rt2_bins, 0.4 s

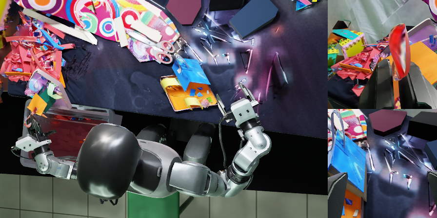R 236 -205 190, 75 56 -34, 60 -80 -1, 65. L 44 440 204, 85 53 -1, 53 -84 -15, 5. Camera 181 -173 934, -4 21 -98, 16 -96 -21

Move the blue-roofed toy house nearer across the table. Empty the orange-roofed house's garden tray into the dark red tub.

0 128 128 128 128 128 128 52 170 115 131 128 154 93 255
